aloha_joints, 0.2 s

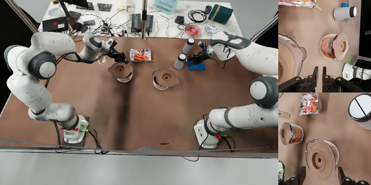R joints -3 -8 8 -138 51 122 -36, 458 -345 249, -1 65 -76, 14 -75 -65, 66. L joints -2 12 -24 -124 -65 126 31, 471 137 228, -15 -79 -59, -9 -58 81, 12. Camera -202 18 1110, 42 1 -91, 4 -100 1
[-0.032, 0.209, -0.413, -2.157, -1.136, 2.204, 0.544, 0.14, -0.050, -0.141, 0.132, -2.416, 0.891, 2.123, -0.631, 0.75]

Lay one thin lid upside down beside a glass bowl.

[0.075, 0.080, -0.344, -2.328, -1.244, 2.116, 0.703, 0.36, -0.067, -0.277, 0.039, -2.735, 1.183, 2.077, -0.846, 0.36]
